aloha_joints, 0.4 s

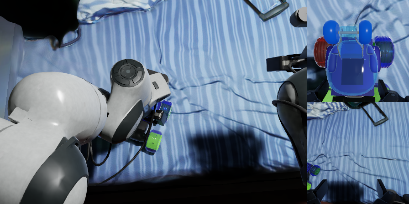R joints -5 -63 -6 -160 1 123 -10, 346 -299 376, 46 4 -89, 1 -100 -3, 90. L joints -12 0 -17 -157 4 165 -10, 375 40 62, 13 -6 -99, -40 -92 0, 89. Camera -61 34 1095, 43 -3 -90, -7 -100 0
[-0.202, 0.006, -0.301, -2.747, 0.070, 2.881, -0.166, 1.00, -0.084, -1.098, -0.112, -2.797, 0.015, 2.150, -0.176, 1.00]

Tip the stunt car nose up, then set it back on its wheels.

[-0.202, 0.007, -0.301, -2.747, 0.071, 2.882, -0.167, 0.53, -0.084, -1.098, -0.112, -2.797, 0.015, 2.150, -0.176, 1.00]
